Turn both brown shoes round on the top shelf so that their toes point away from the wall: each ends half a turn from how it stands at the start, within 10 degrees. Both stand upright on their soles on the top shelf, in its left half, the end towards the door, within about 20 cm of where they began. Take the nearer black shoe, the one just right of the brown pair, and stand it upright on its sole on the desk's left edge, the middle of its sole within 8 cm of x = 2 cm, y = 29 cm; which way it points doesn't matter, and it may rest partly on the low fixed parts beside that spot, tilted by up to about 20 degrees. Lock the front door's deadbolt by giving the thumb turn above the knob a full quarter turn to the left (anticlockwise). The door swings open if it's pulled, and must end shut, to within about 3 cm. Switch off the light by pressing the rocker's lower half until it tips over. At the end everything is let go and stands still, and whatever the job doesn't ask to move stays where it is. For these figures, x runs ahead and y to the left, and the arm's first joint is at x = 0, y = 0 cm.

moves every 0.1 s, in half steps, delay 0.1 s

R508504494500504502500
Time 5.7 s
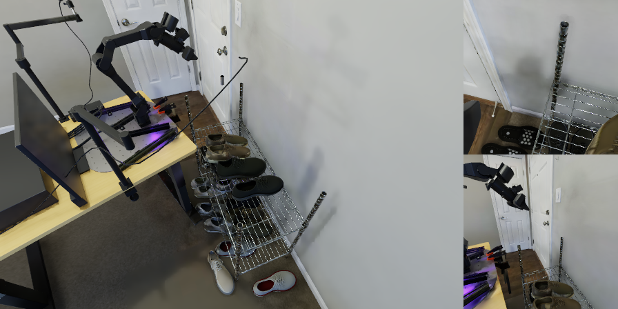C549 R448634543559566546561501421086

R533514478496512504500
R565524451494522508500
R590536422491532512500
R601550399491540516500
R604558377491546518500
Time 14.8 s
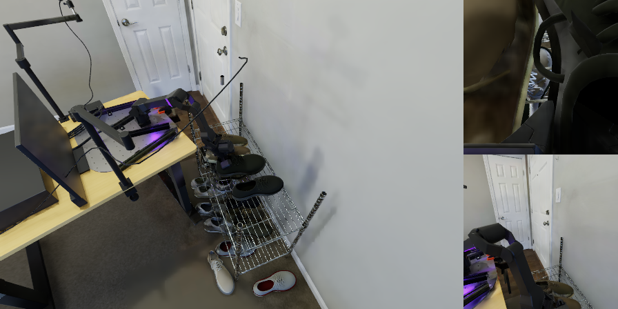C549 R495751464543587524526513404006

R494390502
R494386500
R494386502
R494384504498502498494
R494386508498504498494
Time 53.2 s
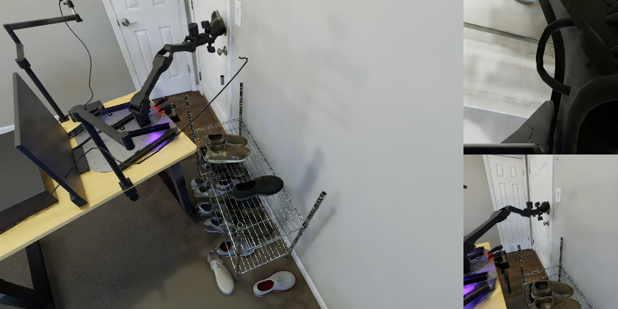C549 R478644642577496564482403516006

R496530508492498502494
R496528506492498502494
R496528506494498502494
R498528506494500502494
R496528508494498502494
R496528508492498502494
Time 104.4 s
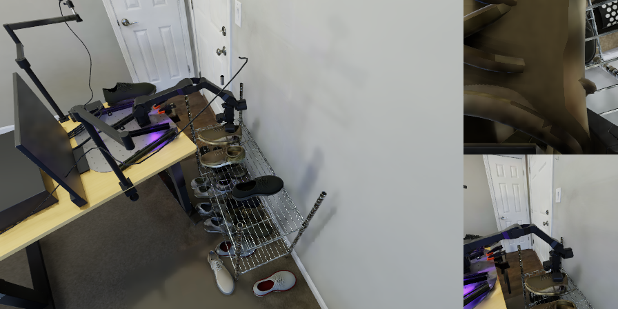C549 R494750523497600506493494600006

R502522500
R504512500
R500512500
R502514500
R502516500
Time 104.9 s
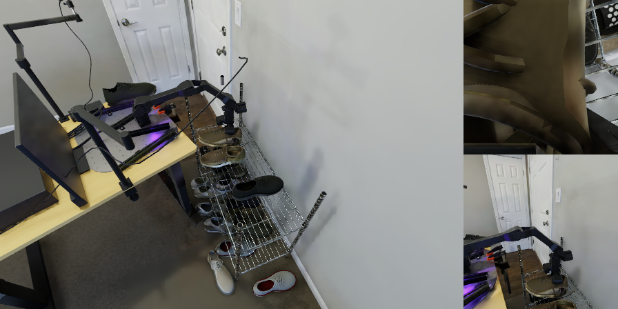C549 R494755523497600506493493600006

R502514500
R502508500
R500508500
R502508500
R500508500
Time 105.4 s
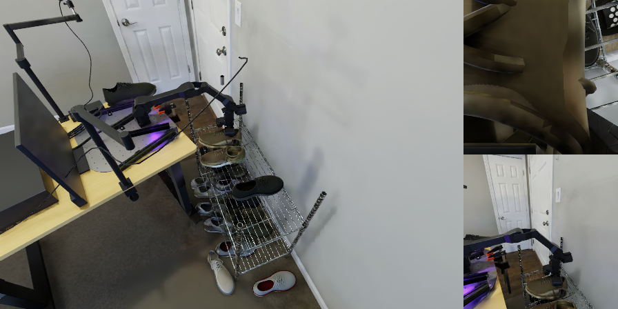C549 R494758523497600506493493600006

R500508500
R500508500
R502504500
R502506500
R502506500
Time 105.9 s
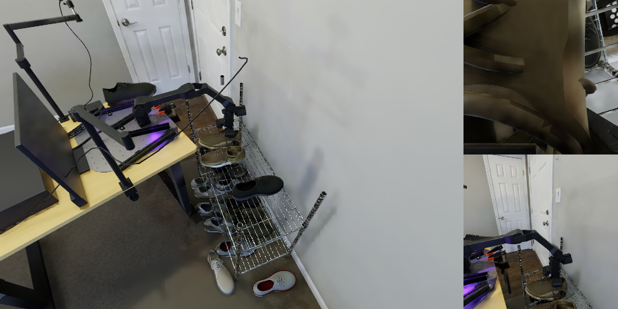C549 R494760523497600506493493600006

R500508500
R502506500
R502506500
R502506500
R502506500
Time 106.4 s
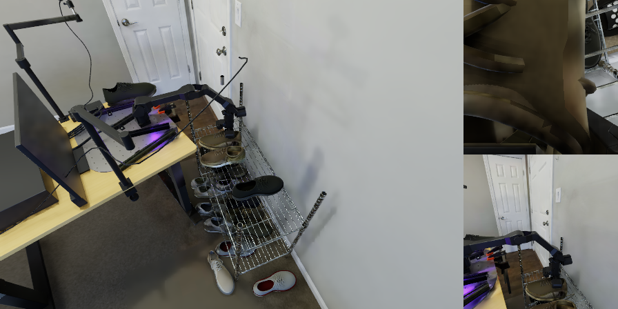C549 R494762523497600506493493600006

R502506500
R500504500
hold
hold
hold
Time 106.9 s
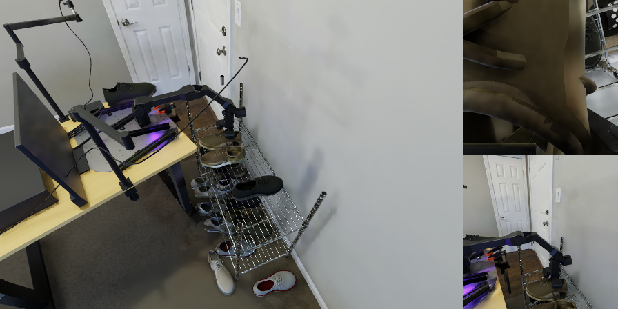C549 R494762524497600506493493600006

hold
hold
R500500500500500500528
R500500500500500500528
R500500500500500502523
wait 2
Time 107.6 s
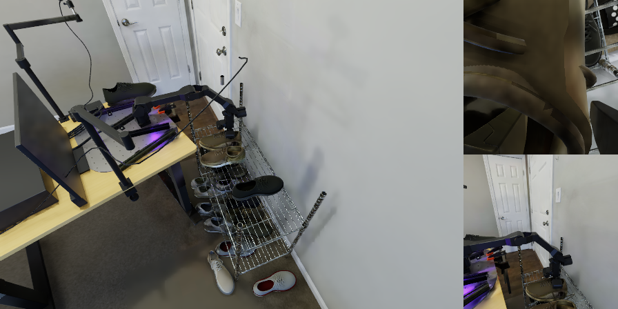C549 R495762524497600506493494600033

R496502500
hold
hold
R500494500
R500490498
R500472498
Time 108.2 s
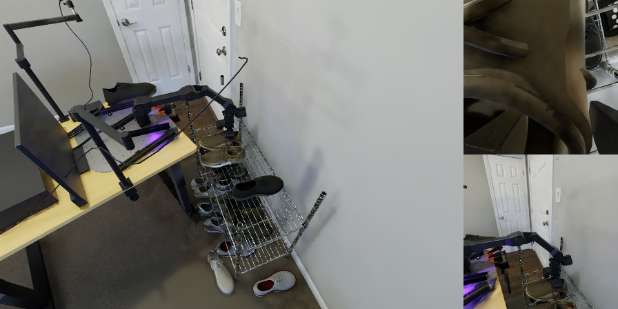C549 R494762523496600506493494600033

R500462498
R500446496
R500440494
R500424492
R500414492
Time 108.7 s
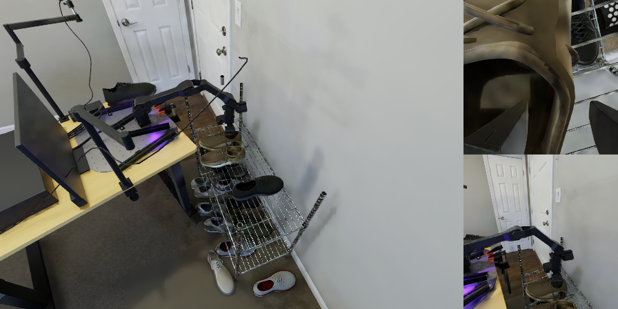C549 R495748522497600506494494600033

R498432494
R498456496
R498482500
R500494500
hold
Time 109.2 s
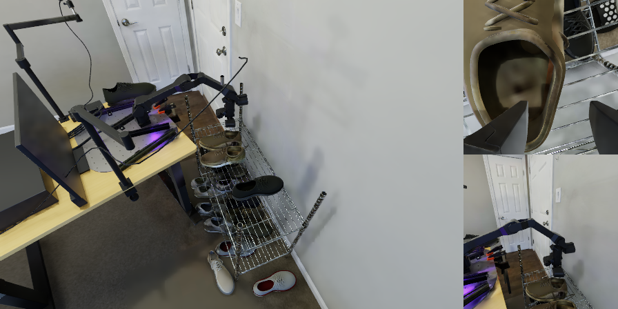C549 R495738521496600506494494600033

hold
hold
hold
hold
hold
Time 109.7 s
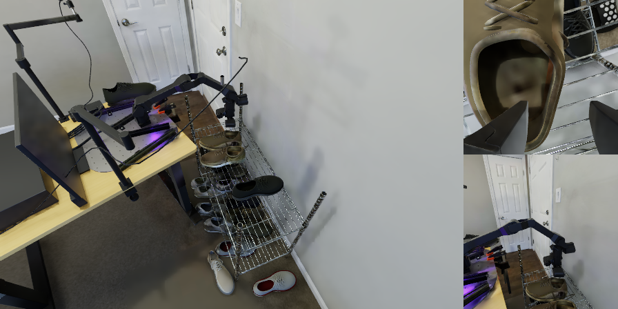C549 R495738521496600506494494600033

hold
hold
hold
hold
hold
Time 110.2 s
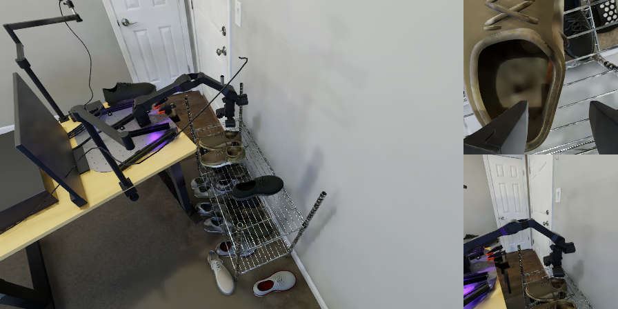C549 R495738521496600506494494600033

hold
hold
hold
hold
hold
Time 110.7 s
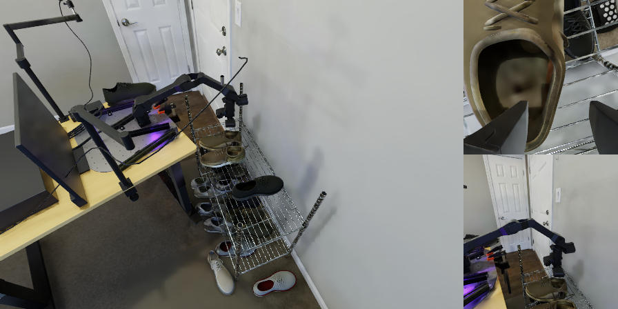C549 R495738521496600506494494600033

done
